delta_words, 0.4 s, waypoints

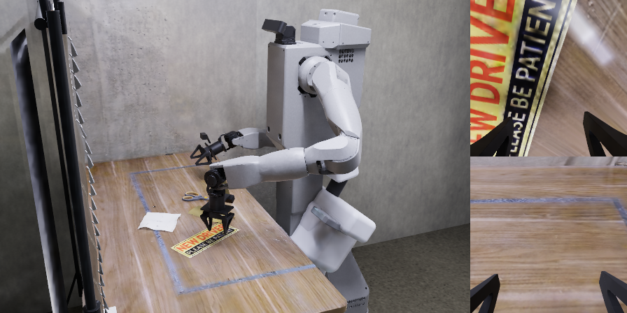R -194 769 2058, -86 39 -33, -36 1 93, 89. L -63 819 1464, 2 100 0, 90 -2 -43, 60. Camera 874, 0 34 94, 100 0 0

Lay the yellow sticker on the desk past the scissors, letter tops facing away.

R right 0 L left 4 down 13 near 6 cw 14 tipleft 1 close 16
